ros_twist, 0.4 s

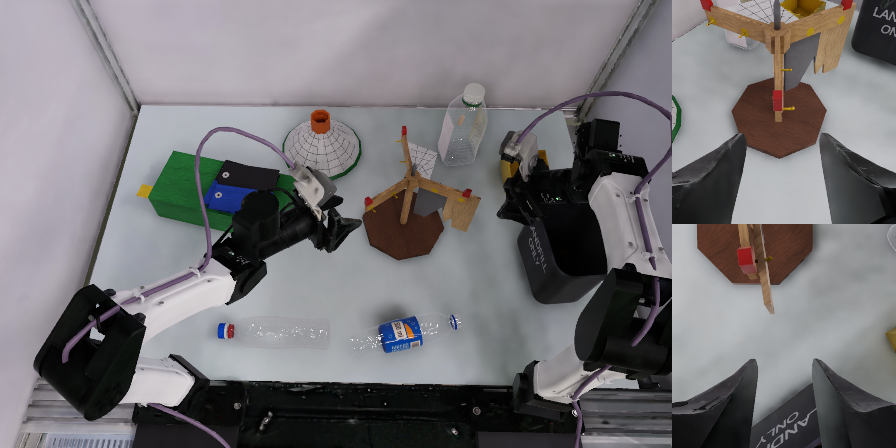R 344 -278 187, 40 61 -69, 86 -51 4, 43. L 307 24 215, 58 -81 -11, -81 -58 0, 52. Camera -180 27 983, 51 2 -86, 2 -100 -1

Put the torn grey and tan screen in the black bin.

right_twist: {linear: {x: 0.001, y: -0.001, z: -0.003}, angular: {x: 0.01, y: -0.01, z: 0.00}}
right_gripper: {position: 0.043}
left_twist: {linear: {x: 0.000, y: 0.000, z: 0.000}, angular: {x: 0.00, y: 0.00, z: 0.00}}
left_gripper: {position: 0.052}
